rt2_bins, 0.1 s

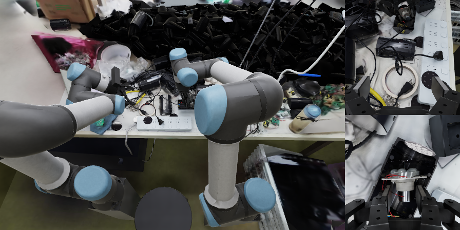R 475 -34 50, -25 -21 -95, -82 -48 32, 33. L 426 229 151, 16 -68 -72, -97 -24 1, 82. Camera -148 14 987, 50 2 -87, 7 -100 2

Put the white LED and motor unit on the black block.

0 128 128 128 128 128 128 156 128 128 128 128 128 128 10
